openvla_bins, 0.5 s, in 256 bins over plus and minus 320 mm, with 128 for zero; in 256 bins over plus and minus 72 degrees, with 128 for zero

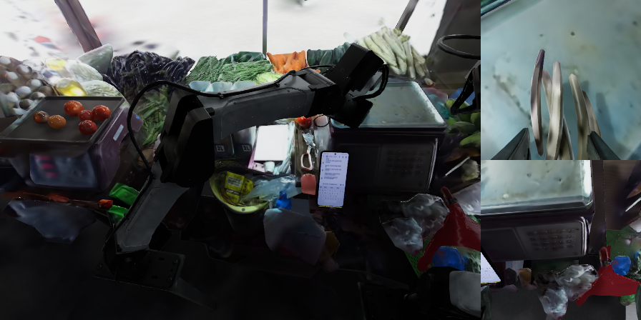R 428 -88 351, 15 22 96, 98 8 -17, 98. L 296 -130 553, 64 -7 77, 67 54 -50, 38. Camera 651, -7 -63 -77

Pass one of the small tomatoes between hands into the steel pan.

128 128 128 128 128 128 255 124 126 121 128 128 128 100
